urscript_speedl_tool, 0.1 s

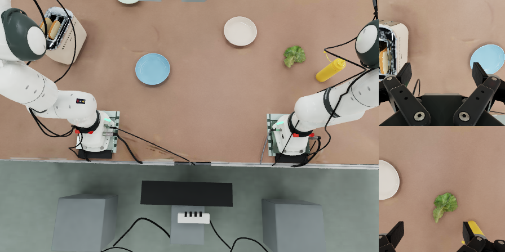R 601 768 793, 2 100 -5, 100 -3 -6, 88. L -449 726 809, 1 100 -2, 99 -1 -13, 88. Camera 1172, 0 98 21, 100 0 0

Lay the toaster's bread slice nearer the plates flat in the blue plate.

speedl(in_tool([-0.064, 0.000, 0.156, 0.01, 0.02, 0.24]), a=5) # right
rq_move(2) # right
speedl(in_tool([-0.064, -0.134, 0.103, 0.00, 0.01, 0.08]), a=5) # left
rq_move(2) # left
